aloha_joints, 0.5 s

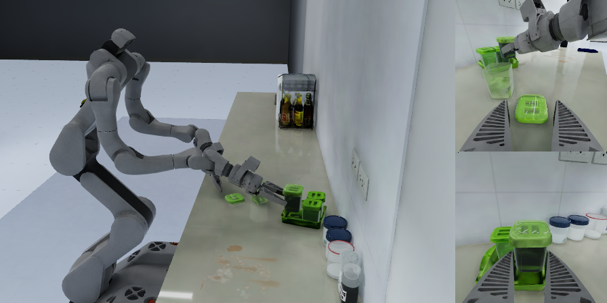R joints -48 -1 -14 -95 12 -24 -31, 697 -211 91, 91 -23 -34, -25 -97 1, 62. L joints 66 19 11 -110 1 17 -42, 463 -26 45, 51 -76 -40, -83 -55 0, 91. Camera 643 -1827 873, -10 93 -34, 99 11 0
[1.157, 0.340, 0.197, -1.916, 0.014, 0.300, -0.733, 0.76, -0.845, -0.022, -0.250, -1.657, 0.207, -0.410, -0.549, 0.52]

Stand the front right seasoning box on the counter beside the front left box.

[1.142, 0.357, 0.174, -2.001, -0.011, 0.374, -0.781, 0.77, -1.004, -0.179, -0.215, -1.868, 0.265, -0.453, -0.364, 0.18]
